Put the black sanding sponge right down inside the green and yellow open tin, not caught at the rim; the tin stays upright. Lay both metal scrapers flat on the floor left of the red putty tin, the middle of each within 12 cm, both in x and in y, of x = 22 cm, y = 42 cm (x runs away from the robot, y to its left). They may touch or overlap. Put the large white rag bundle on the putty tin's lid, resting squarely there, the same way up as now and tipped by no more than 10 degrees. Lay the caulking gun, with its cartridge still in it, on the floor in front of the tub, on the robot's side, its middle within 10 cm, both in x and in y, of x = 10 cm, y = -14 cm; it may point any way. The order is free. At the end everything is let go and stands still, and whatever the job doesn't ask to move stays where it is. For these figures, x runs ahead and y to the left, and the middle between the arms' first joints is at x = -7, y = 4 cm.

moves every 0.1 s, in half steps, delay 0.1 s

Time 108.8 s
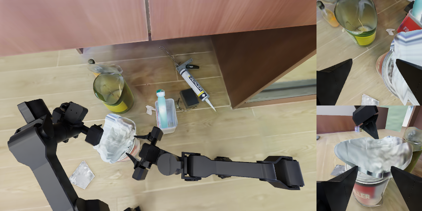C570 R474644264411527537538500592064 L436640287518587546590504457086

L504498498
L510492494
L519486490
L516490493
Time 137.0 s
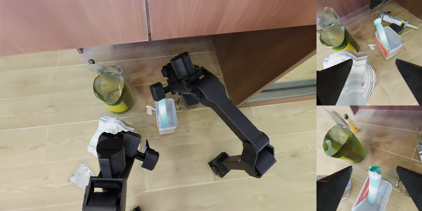C570 R505639326449575542581527552086 L485632269511569572594517469085

L571518469530498485500
L566520466530498480500
L559518465527498477500
L551520463524500475500
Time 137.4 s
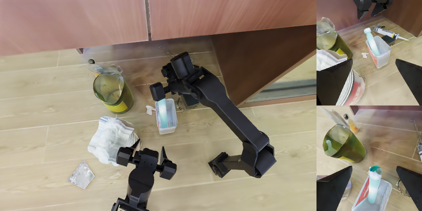C570 R505639326449575542581527552086 L497636264516554583595513473085

L543518465521502475500
L534518469516502477500
L527516474513500477500
L516512479510500483500
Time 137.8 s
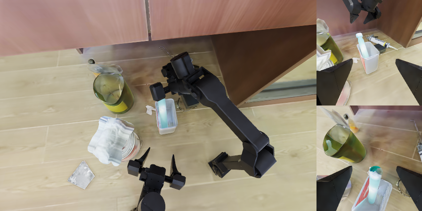C570 R505639326449575542581527552086 L505639257524539589596501473085

L509508489506500490500
L502502497
hold
hold
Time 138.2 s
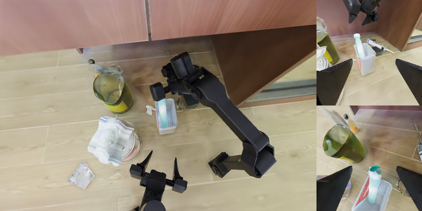C570 R505639326449575542581527552086 L507641255527534590596496473085

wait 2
L502504504
L510512515499500502500
L521528528496500502500
L528544544494500503500
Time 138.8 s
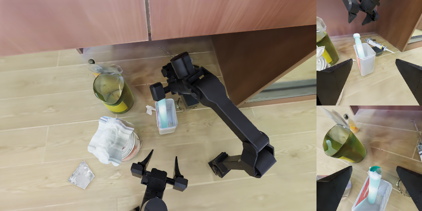C570 R505639326449575542581527552086 L509643258526534590596496474085

L532558553493500505500
L534572557493500505500
L532586557493500505500
L525598553490500506500
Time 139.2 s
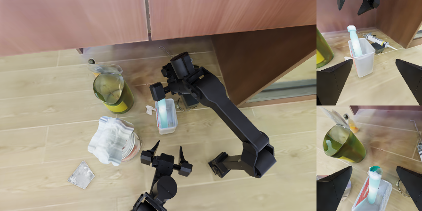C570 R505639326449575542581527552086 L515657269524540589597498475085

L519604548491500504500
L512606539491500504500
L506606529491500504500
L501596522491500504500
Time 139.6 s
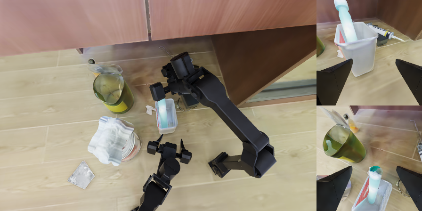C570 R505639326449575542581527552086 L518678277523546586597499475085

L497588512493500505500
L494572506494500503500
L495554501
L496532500
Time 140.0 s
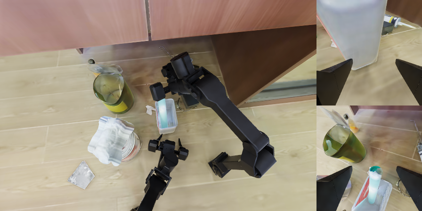C570 R505639326449575542581527552086 L517691279521550584597500475085

L498514499
L500506500
hold
hold
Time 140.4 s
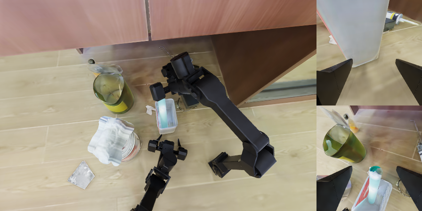C570 R505639326449575542581527552086 L517694279522550584597500475085

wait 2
L504500505
L507498508
L510500510
L508502509
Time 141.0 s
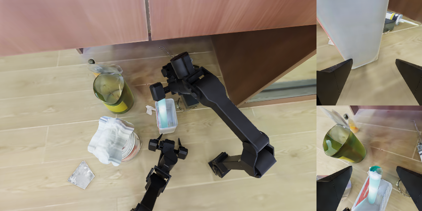C570 R505639326449575542581527552086 L517694280522550584597500475085

L506500506
L503500506
L502500508
L503498511
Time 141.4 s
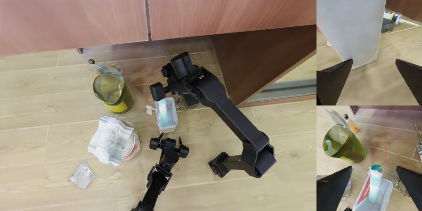C570 R505639326449575542581527552086 L519694282522551583597500475085

L504500509
L502500508
L501500505
L501500505
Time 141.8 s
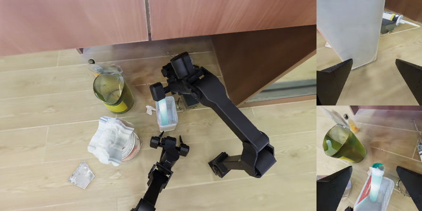C570 R505639326449575542581527552086 L519694283522551584597500475085

L502500508
L503502511
L503500511
L501500510
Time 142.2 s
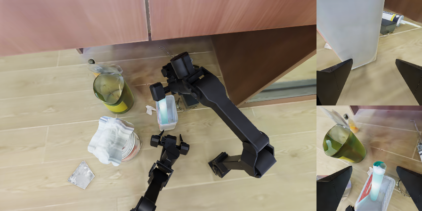C570 R505639326449575542581527552086 L519694285522550584597500475085

L501500505
hold
hold
hold
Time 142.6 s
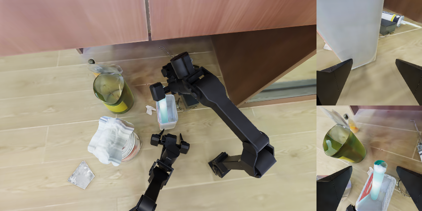C570 R505639326449575542581527552086 L520694286522551584597500475085

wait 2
L500498500
L502490504
L504480505497500501500
L505468507
L508456507
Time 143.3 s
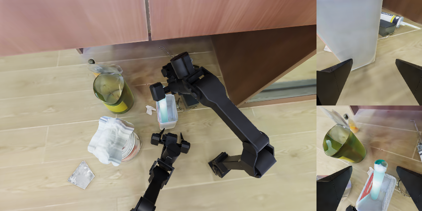C570 R505639326449575542581527552086 L520692286522552583597500475085

L506448506
L505438503497500501500
L503428499
L501420494497502501500
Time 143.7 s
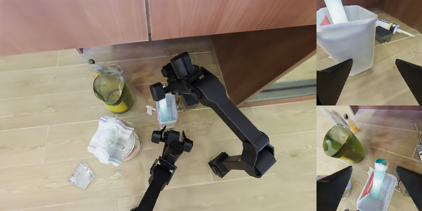C570 R505639326449575542581527552086 L522681287522553582597500474085

L497414485
L492410477497502501500
L487406470
L482404460497500501500
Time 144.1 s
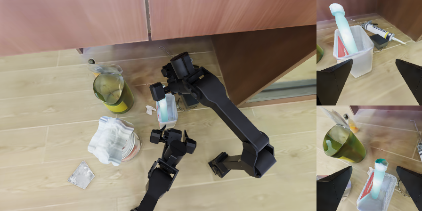C570 R505639326449575542581527552086 L521663284522554581596500474085

L475406451496500500500
L468410443495502501500
L465416436
L464422431
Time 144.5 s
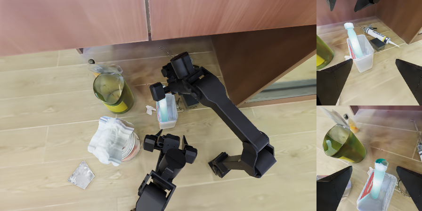C570 R505639326449575542581527552086 L515642272523557579596500473085

L462428430498500499500
L458438429
L458448429497500501500
L462458434
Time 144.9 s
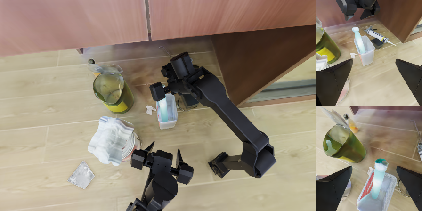C570 R505639326449575542581527552086 L508631260523557579596500472085

L467466442
L472476452498502499500
L477484464
L486490480
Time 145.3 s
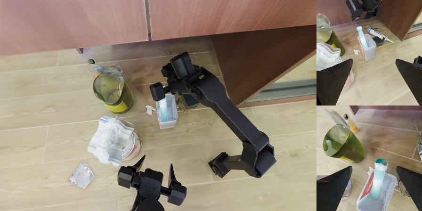C570 R505639326449575542581527552086 L501624249523558578596500472085

L495496493
hold
hold
hold
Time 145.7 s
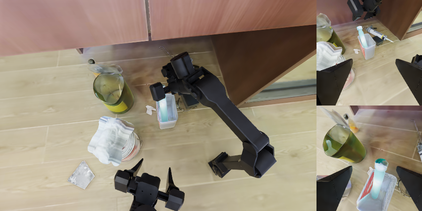C570 R505639326449575542581527552086 L500623247524558578596499471085

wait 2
R493538517491502495500
R483608546478508485500
R480632551475508483500
R489580526487504490500
R497518505
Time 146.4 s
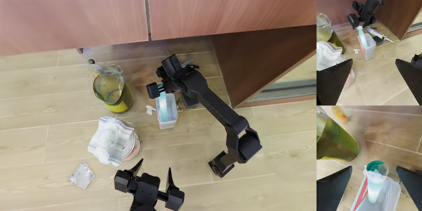C570 R503658333457584534586525545086 L500623247524558578596499471085

R500496500
hold
hold
hold
R500498500500500500460
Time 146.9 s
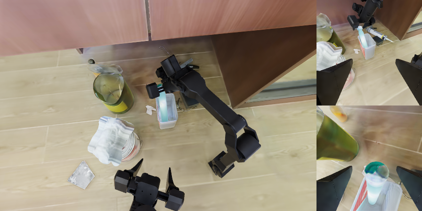C570 R502658333457584534586525545086 L500623247524558578596499471085

R500500500500500500460
R500500500500500500462
R500502500498500499484
R500500500500500500495
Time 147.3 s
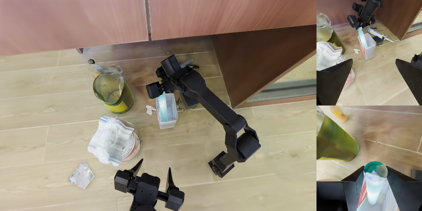C570 R502658333457584534586525545038 L500623247524558578596499471085

R500500500500500500495
R500502500500500500495
R500486500508500502506
R502472497515502502500
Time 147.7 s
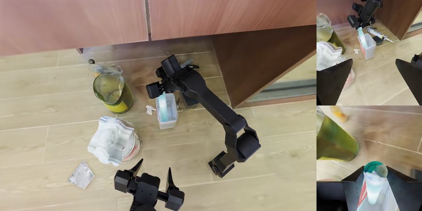C570 R502658333457583535586525545038 L500623247524558578596499471085

R500466493523502504500
R500464493531500506500
R501468494534500506500
R502472492535500504500
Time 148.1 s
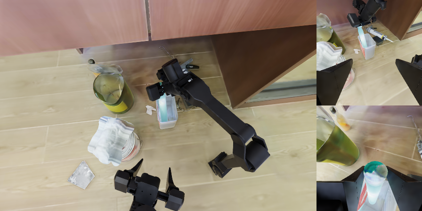C570 R502652332455575548585520549037 L500623247524558578596499471085

R502478492535502504500
R502484492534502506500
R501488494529500505500
R501492494523500504500
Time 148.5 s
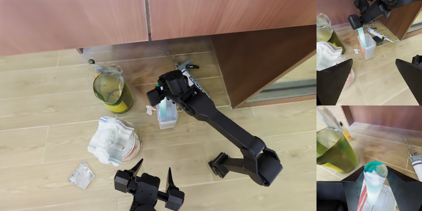C570 R502648330452558566584510553037 L500623247524558578596499471085

R501496498511500502500
hold
hold
hold
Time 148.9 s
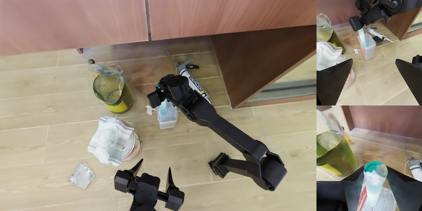C570 R503647330452555569585508553037 L500623247524558578596499471085

R500498500502500501540
R500498500502500501540
R500500500500500500537
R501500498500500500515
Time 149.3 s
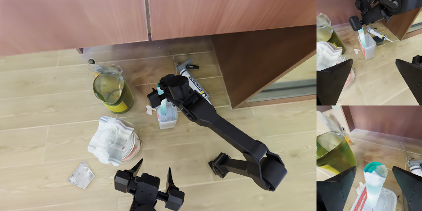C570 R503647330452554569584508553077 L500623247524558578596499471085

R500500500
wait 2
R508478491503498499500
R516454484504496500500
R534430494500496493500
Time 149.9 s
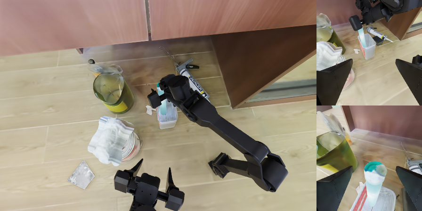C570 R503645329451554569584507554084 L500623247524558578596499471085

R547420511496498484500
R545436521490500481500
R537460528490502481500
R519486520493502489500
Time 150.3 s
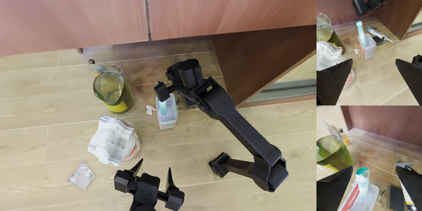C570 R512631331456561566584501554084 L500623247524558578596499471085

R506494506
hold
hold
hold
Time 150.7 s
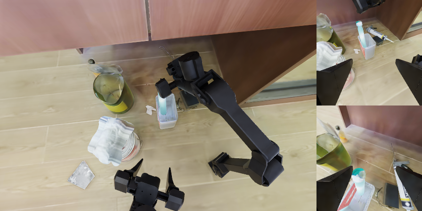C570 R513630333459564565584499554084 L500623247524558578596499471085

hold
R521514528501502494500
R571546585500508484500
R621576623497514477500
R612568602495512481500
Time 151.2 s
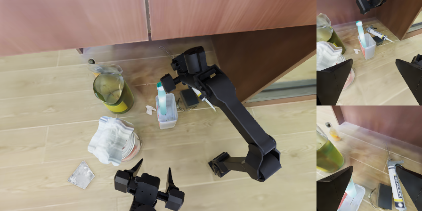C570 R522635343465566567586494551084 L500623247524558578596499471085

R555534545496504491500
R508506509
hold
hold
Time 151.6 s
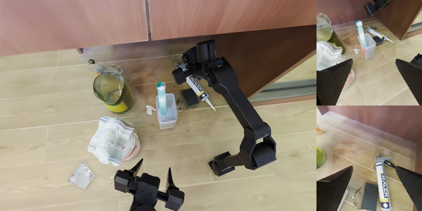C570 R533642353472570566587490548084 L500623247524558578596499471085

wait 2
R501508505498500499500
R508534523490500494500
R518568545477500487500
R527602557466498483500
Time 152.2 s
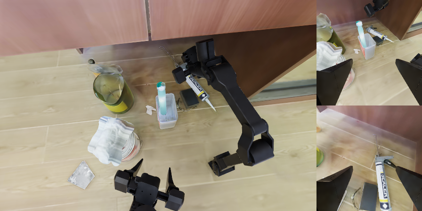C570 R534649357475575561587490549084 L500623247524558578596499471085

R535626559460496482500
R542638554458496485500
R548638541459498488500
R546628529462498490500
